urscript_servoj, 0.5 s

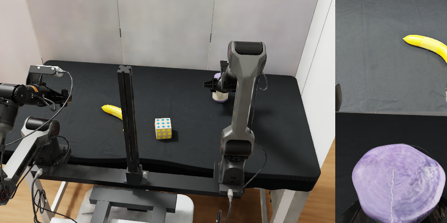R joints 4 104 -40 0 -19 -2, 420 -272 78, 74 7 -67, 10 -99 0, 54. L joints -5 1 -28 -3 71 -1, 91 287 236, 75 -12 -65, -10 -99 6, 100. Camera -767 -181 979, 74 8 -67, 11 -99 0
servoj([0.0784, 1.8178, -0.6956, -0.0001, -0.3346, -0.0330]) # right
rq_move(116) # right
servoj([-0.0800, 0.0198, -0.4911, -0.0594, 1.2408, -0.0095]) # left
rq_move(0) # left

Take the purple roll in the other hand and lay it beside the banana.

servoj([0.1388, 1.6244, -0.8488, -0.0278, -0.0743, 0.1230]) # right
rq_move(220) # right
servoj([-0.0617, 0.3852, -0.6346, -0.2734, 1.2253, 0.3458]) # left
